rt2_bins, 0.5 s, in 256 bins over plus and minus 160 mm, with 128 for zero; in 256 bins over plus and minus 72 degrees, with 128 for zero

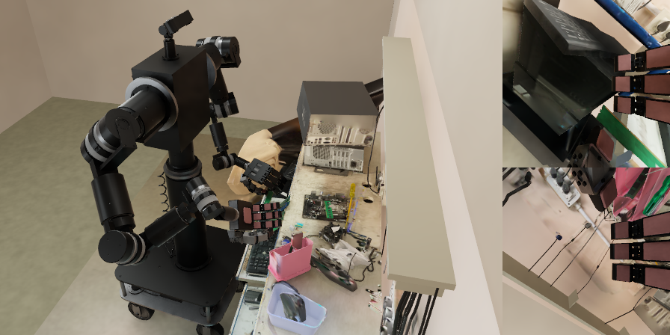R 536 -298 224, 63 -4 -77, 22 97 12, 43, tips -24 93 159, -32 134 162, -35 156 139, -33 175 112. L 338 304 -100, 31 -68 -67, -95 -20 -25, 50, tips -23 -98 157, -27 -149 163, -34 -170 139, -33 -189 112. Camera 864 -1477 1323, -28 78 -56, 94 34 0

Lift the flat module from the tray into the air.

0 128 128 128 128 128 128 164 128 128 128 128 128 128 128 128 128 128 128 128 130 128 128 128 128 127 180 128 128 128 125 137 120 123 142 118 124 141 119
